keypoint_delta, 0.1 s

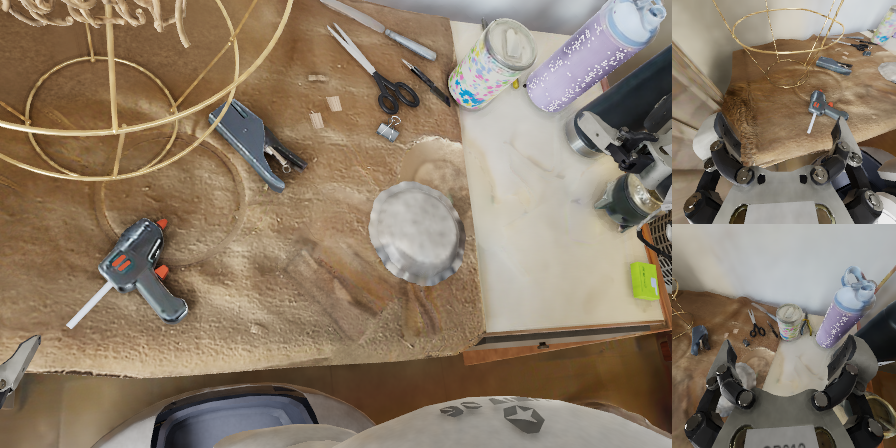R 503 474 360, -34 26 90, 94 3 34, 126. L -161 565 88, 18 27 95, 98 -1 -19, 126. Camera 719, 28 90 33, 95 -30 0

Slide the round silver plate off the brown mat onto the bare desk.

R494504499495510488490504501
